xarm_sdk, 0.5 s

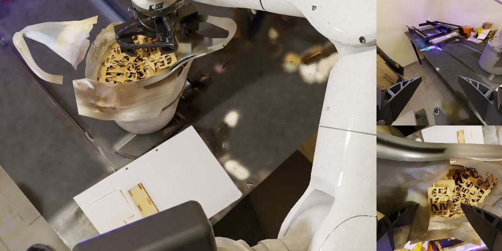R 480 -139 251, 0 0 -100, 0 100 0, 86. L 361 315 213, 80 -19 -57, -24 -97 -2, 90. Camera 0 -6 1106, 33 -14 -93, -35 -94 2
right.set_servo_cartesian([479.8, -138.7, 250.6, 179.7, 0.2, 179.8])
right.set_gripper_position(816)
left.set_servo_cartesian([361.4, 315.0, 213.2, -177.9, -55.0, -15.7])
left.set_gripper_position(850)

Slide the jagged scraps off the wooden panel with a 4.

right.set_servo_cartesian([478.1, -142.3, 239.1, 179.7, 0.2, 179.8])
right.set_gripper_position(815)
